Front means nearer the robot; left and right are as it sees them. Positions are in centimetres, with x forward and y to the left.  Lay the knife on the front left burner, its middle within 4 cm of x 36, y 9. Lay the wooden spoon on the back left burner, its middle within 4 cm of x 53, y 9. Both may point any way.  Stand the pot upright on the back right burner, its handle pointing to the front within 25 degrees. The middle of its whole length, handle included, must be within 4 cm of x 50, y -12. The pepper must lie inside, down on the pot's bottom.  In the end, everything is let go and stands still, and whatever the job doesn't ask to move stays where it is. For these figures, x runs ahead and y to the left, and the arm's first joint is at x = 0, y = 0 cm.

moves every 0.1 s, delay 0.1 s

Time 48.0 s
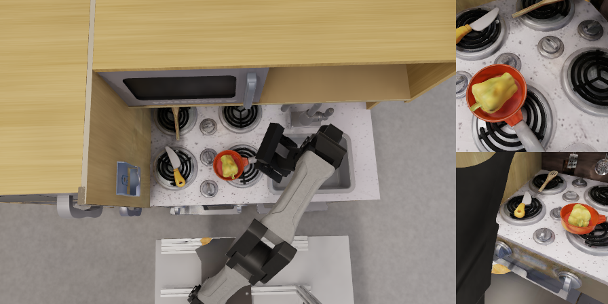C580 R528725287437573527540501591061

R488515504502493503500
R483518504502491504500
R482519504502490505500
R482514504502492505500
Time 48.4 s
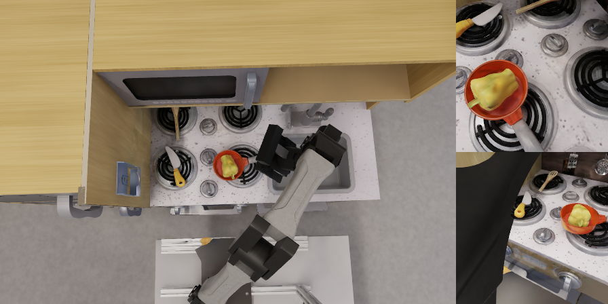C580 R527729288435572524535500594061

R482513503501493505500
R483510503502495505500
R484510503501496505500
R484510503501496505500
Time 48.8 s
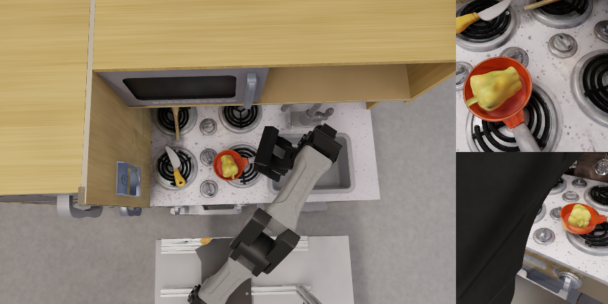C580 R526732288433571521530500595061

R483512503501496505500
R484509503501497505500
R484508502501498505500
R485510502501498505500
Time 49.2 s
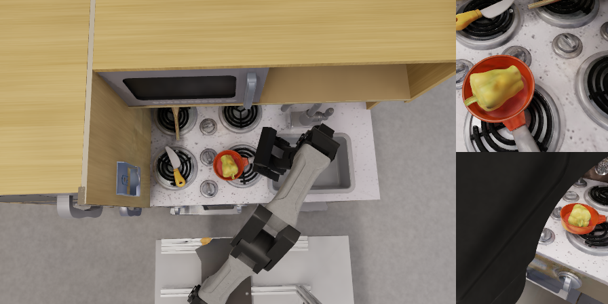C580 R525734288432570519527500596061

R485509503501498505500
R487507504501499504500
R487505504501499504500
R487503504502499504500
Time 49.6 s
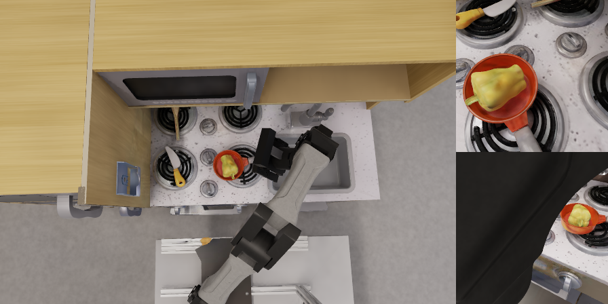C580 R525736288431570518526501596061

R488503504502499504500
R488503504502500504500
R489503504501500503500
R494502505
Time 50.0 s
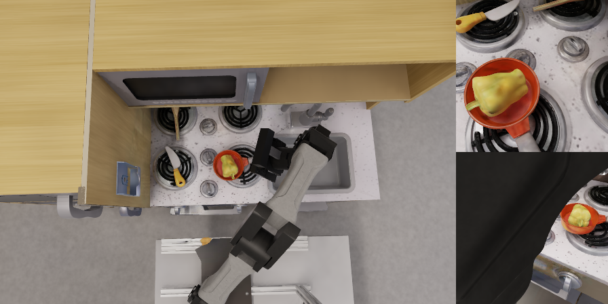C580 R522737287429568517526502597061

R499500505
R502500503
R503500502
R502500500
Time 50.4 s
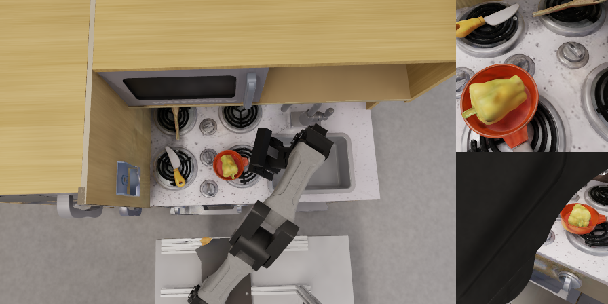C580 R521737289428567518525501597061

hold
hold
hold
hold
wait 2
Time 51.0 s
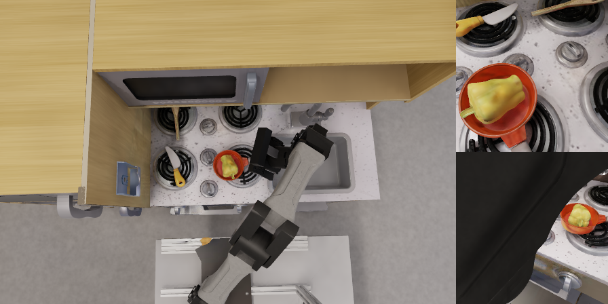C580 R521737289428567519525500597061

R501500499500500500478
R500499499500500500478
R500499499500500500482
hold
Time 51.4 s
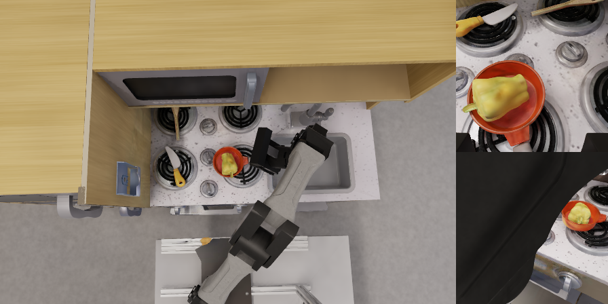C580 R521737289428567518526501597033

R500499499500500500486
hold
R500498500500500500487
R500498500500500500495
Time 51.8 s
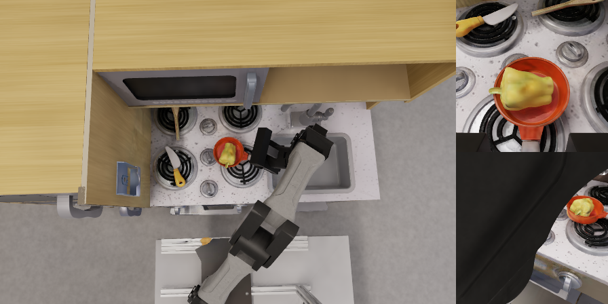C580 R521737289428567518526501597019

R500498500500500500481
R500498500500500500483
R500498500500500500484
R500498500500500500484
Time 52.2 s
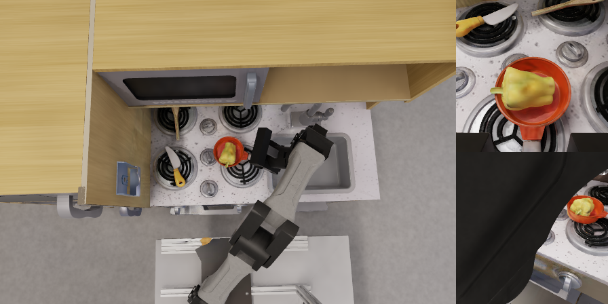C580 R521737289428567518526501597016

R500498500500500500484
R500492500500502500490
R500487500500505500490
R499476502500512500490
R498466504501518499490
R498465510504523499490
R499469518506526499490
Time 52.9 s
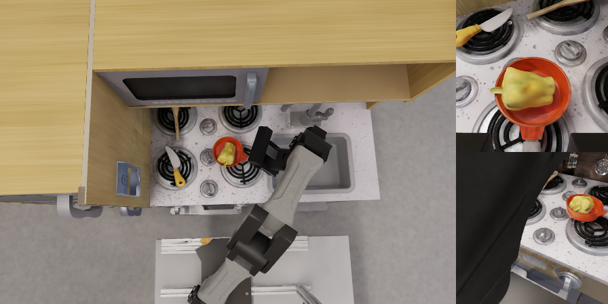C580 R520733287431568524538506592016

R499480523507528500490
R500489526506529501490
R500491527507528501490
R499488531508528500490
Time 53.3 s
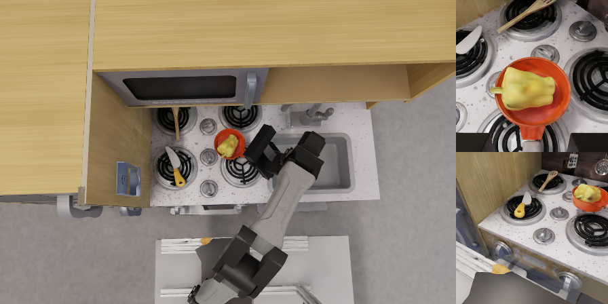C580 R519731288438568539559507580016

R500485532510528499490
R501483532510528498490
R504484532509529497490
R506485531509530496490
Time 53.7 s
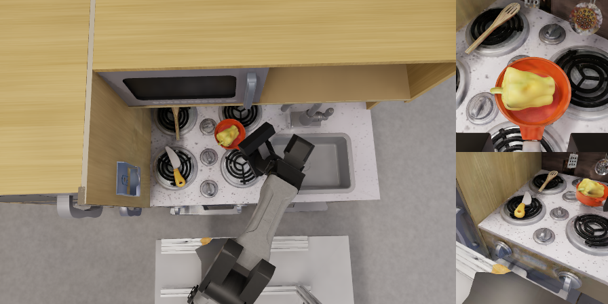C580 R515732292449566555578508562016

R507485530508530496490
R507485528508531496490
R507486529508531495490
R507487528507531494490
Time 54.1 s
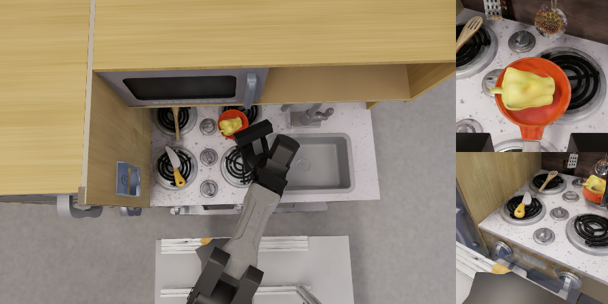C580 R513733297468566568593507537016

R506490528506530494490
R507492526505529495490
R509490520505523495490
R510494515504517496490
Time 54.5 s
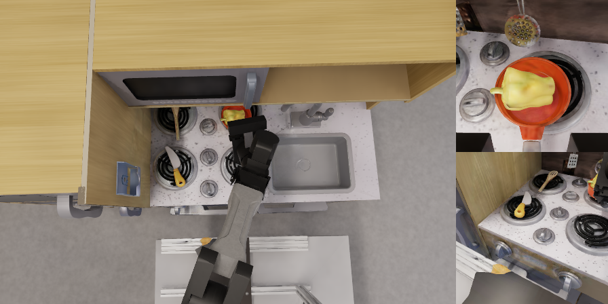C580 R512734302485568572598504517016

R511498512502512496490
R508501510501509496490
R505504510500507497490
R504505510500505497490
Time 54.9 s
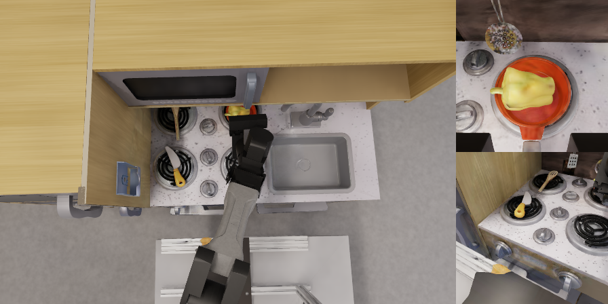C580 R513734304493568573600503507016

R505506511500504497490
R505504512500503497490
R505502512500502497490
R505501511500502497490
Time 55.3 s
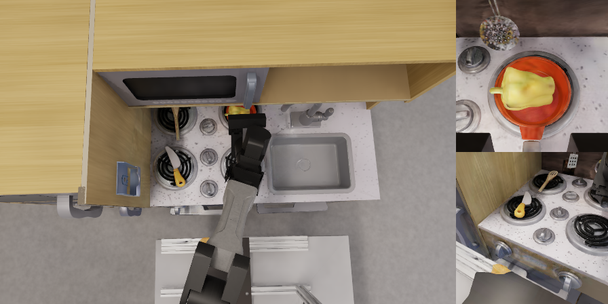C580 R513736304495569572600502505016

R504501508500502498490
R504501507
R503501506
R503501506
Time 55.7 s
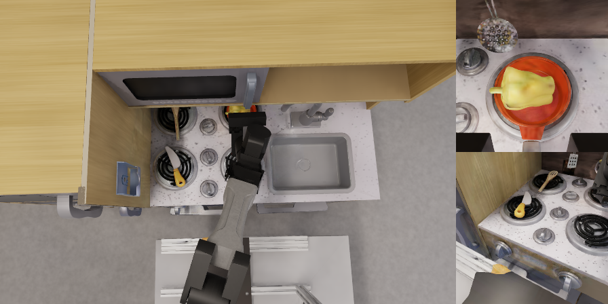C580 R513737305495569572600502505016

R503500505
R502500504
R501500502
hold
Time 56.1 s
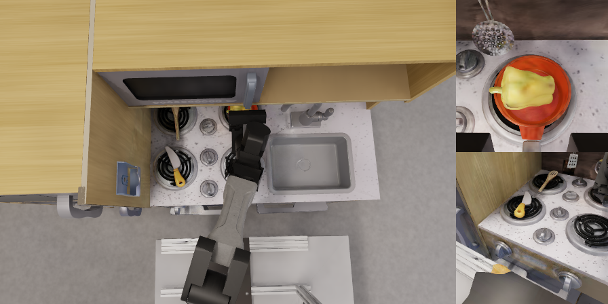C580 R514737306497570572600501503016

hold
hold
R501499500501500499527
R501499500501500499527
R501499500501500500525
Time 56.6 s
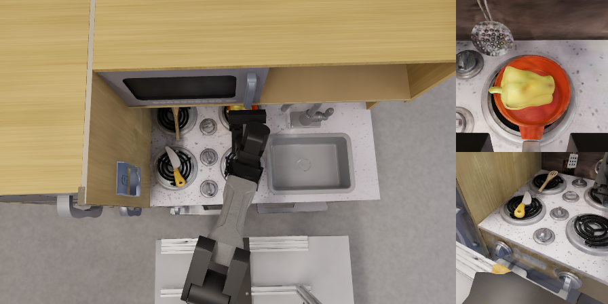C580 R514737306498570572600500503027

R500499500
R499500500
hold
hold
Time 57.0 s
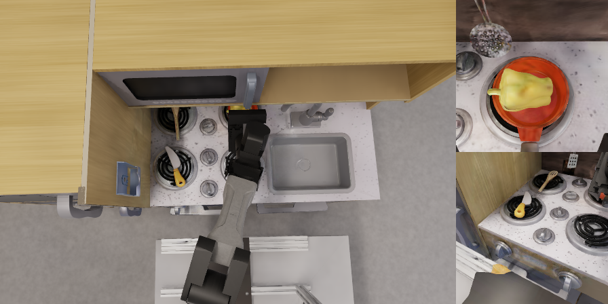C580 R514737307498569572600500503043

R499501498
R499497494
R500494491
R500483481
R499472473
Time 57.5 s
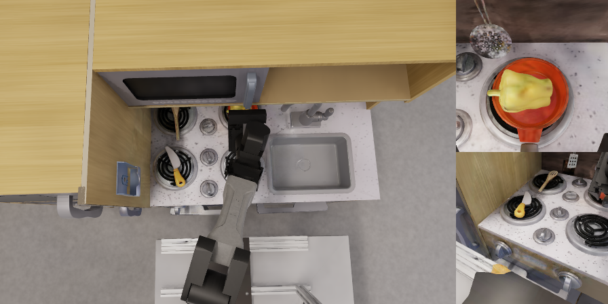C580 R514737307498569572600500503043

R499458465
R501451460
R501453456
R497461452496498501500
